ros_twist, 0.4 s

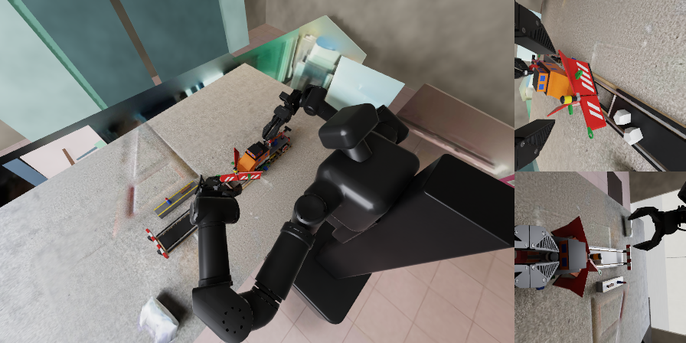R 431 -51 197, -3 87 -49, 100 1 -4, 15. L 351 263 219, 29 -66 -70, 92 40 0, 93. Camera -38 468 996, 38 -36 -85, -70 -71 -1

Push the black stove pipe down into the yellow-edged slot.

right_twist: {linear: {x: -0.007, y: 0.001, z: -0.005}, angular: {x: -0.02, y: -0.05, z: -0.02}}
right_gripper: {position: 0.000}
left_twist: {linear: {x: 0.000, y: 0.000, z: 0.000}, angular: {x: 0.00, y: 0.00, z: 0.00}}
left_gripper: {position: 0.093}
